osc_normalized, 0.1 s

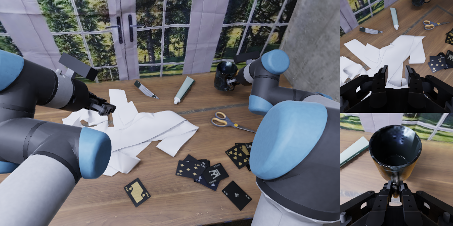R 790 -379 141, 57 7 -82, 14 -99 1, 13. L 578 115 324, 41 -41 -82, -70 -71 0, 32. Camera 163 -4 775, 62 -10 -78, -15 -99 0

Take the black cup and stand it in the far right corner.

[0.030, -0.189, -0.037, 0.001, -0.012, -0.091, 1.00, 0.000, 0.000, 0.000, 0.000, 0.000, 0.000, 0.25]
